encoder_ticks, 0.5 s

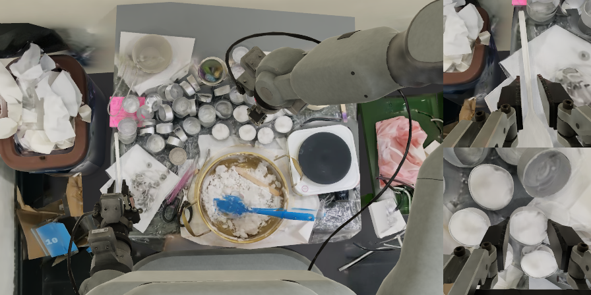R joints -148 -75 62 91 126 -27 16, 395 -96 15, 0 0 -100, 71 -71 0, 39. L joints 115 -80 -21 -115 -12 11 -17, 243 217 15, 71 8 -70, 11 -99 0, 16. Camera 137 -1 1196, 15 0 -99, -1 -100 0
362,1197,2754,3088,3482,1743,2233,39,3352,1136,1805,742,1915,2173,1856,16

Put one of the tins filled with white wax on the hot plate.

386,1202,2755,3110,3492,1737,2237,0,3361,1186,1834,712,1875,2174,1804,16
